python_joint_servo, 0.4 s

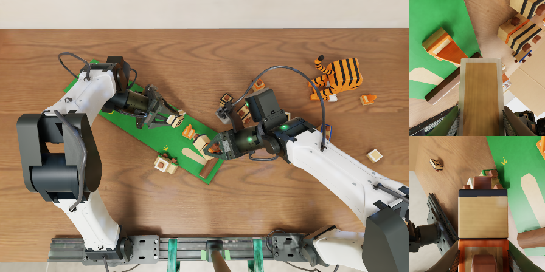R joints 28 91 53 -24 -49 16, 246 12 147, -6 80 -59, 37 -53 -76, 31. L joints -1 118 83 -65 54 -25, 350 117 119, -10 -80 -59, 54 -54 64, 31. Camera 65 33 784, 33 -1 -95, -1 -100 0
right.servo_j([0.497, 1.589, 0.919, -0.421, -0.855, 0.275])
right.gripper.move(0.031)
left.servo_j([-0.014, 2.057, 1.447, -1.127, 0.937, -0.437])
left.gripper.move(0.031)

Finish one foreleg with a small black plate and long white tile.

right.servo_j([0.497, 1.590, 0.919, -0.421, -0.854, 0.276])
right.gripper.move(0.000)
left.servo_j([-0.055, 1.891, 1.261, -1.029, 1.026, -0.594])
left.gripper.move(0.000)
